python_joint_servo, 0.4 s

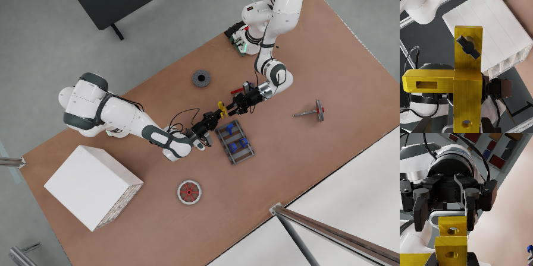R joints 26 4 11 -138 112 112 -86, 336 -4 321, -13 99 -6, 50 1 -87, 25. L joints -20 -1 -14 -140 -109 111 -98, 358 39 346, -8 -99 -8, 50 3 -86, 45. Camera 547 -258 1466, -16 9 -98, 56 83 -1
right.servo_j([0.457, 0.068, 0.200, -2.402, 1.952, 1.963, -1.495])
right.gripper.move(0.025)
left.servo_j([-0.353, -0.017, -0.241, -2.446, -1.910, 1.940, -1.715])
left.gripper.move(0.045)

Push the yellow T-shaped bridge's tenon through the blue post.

right.servo_j([0.456, 0.067, 0.201, -2.405, 1.952, 1.963, -1.492])
right.gripper.move(0.000)
left.servo_j([-0.372, 0.057, -0.259, -2.382, -1.927, 1.969, -1.685])
